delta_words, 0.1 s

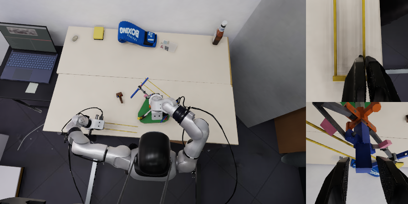R 20 814 310, -4 87 49, -100 -1 -8, 34. L -287 1033 199, 47 88 -6, -12 0 -99, 3. Camera 1079, 1 94 33, 100 -1 0

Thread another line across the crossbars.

R down 8 away 4 tipaway 0 open 1 L close 3
